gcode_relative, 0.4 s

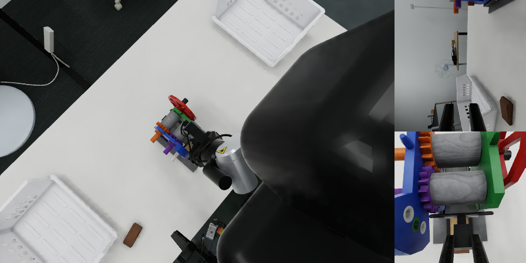R 236 2 150, 51 -1 -86, -1 -100 1, 24. L 100 264 183, 98 0 -17, -17 0 -98, 20. Camera 170 86 932, 13 -14 -98, -75 -66 0

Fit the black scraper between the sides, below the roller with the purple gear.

T1 G91 G1 X6.0 Y0.5 Z0.7 A0.0 B0.0 C0.0 S0.0
T2 G91 G1 X0.0 Y0.0 Z0.0 A0.0 B0.0 C0.0 S19.8
